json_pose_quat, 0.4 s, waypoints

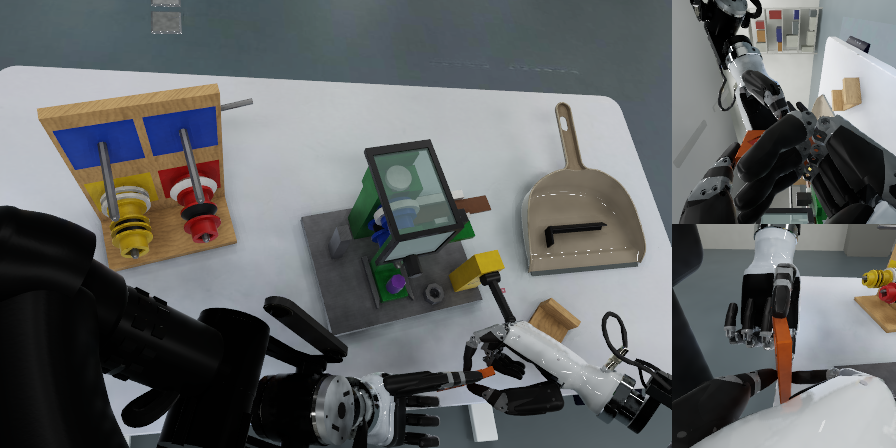R 202 -82 159, -12 93 -35, 99 12 -1, 9, tips -33 104 192, -38 142 212, -44 110 161, -64 116 153, -85 122 146. L 198 -67 169, 32 -95 0, 1 0 -100, 78, tips 38 88 191, 40 194 202, 46 120 151, 68 124 144, 89 128 137. Camera 146 195 762, 39 -19 -90, -7 -98 18
{"right": {"position": [0.202, -0.082, 0.159], "rotation": [0.428, -0.548, -0.614, -0.374], "gripper": 0.009, "thumb": [-0.033, 0.104, 0.192], "index": [-0.038, 0.142, 0.212], "middle": [-0.044, 0.110, 0.161], "ring": [-0.064, 0.116, 0.153], "little": [-0.085, 0.122, 0.146]}, "left": {"position": [0.198, -0.067, 0.169], "rotation": [0.119, -0.113, 0.697, -0.698], "gripper": 0.078, "thumb": [0.038, 0.088, 0.191], "index": [0.040, 0.194, 0.202], "middle": [0.046, 0.120, 0.151], "ring": [0.068, 0.124, 0.144], "little": [0.089, 0.128, 0.137]}}

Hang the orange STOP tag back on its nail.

{"right": {"rotation": [0.428, -0.548, -0.613, -0.374], "gripper": 0.034, "thumb": [-0.033, 0.099, 0.196], "index": [-0.038, 0.152, 0.215]}, "left": {"position": [0.198, -0.067, 0.170], "gripper": 0.065, "thumb": [0.038, 0.087, 0.191]}}
